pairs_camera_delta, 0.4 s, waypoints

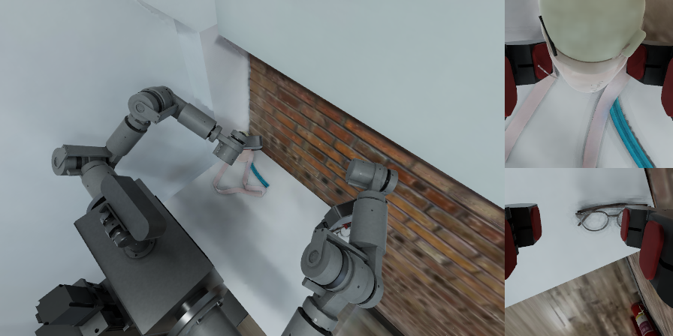R 335 252 999, -1 49 87, 95 -26 16, 106. L -52 -106 1258, -2 0 100, 100 -1 2, 74. Camera 1106, 0 -53 -85

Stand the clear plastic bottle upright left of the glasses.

R: position x=-1 y=-1 z=+0 rotation rx=+0.5 ry=+0.1 rz=+0.3 | L: position x=-2 y=-11 z=-26 rotation rx=+0.4 ry=+0.2 rz=+0.5 grip=-2
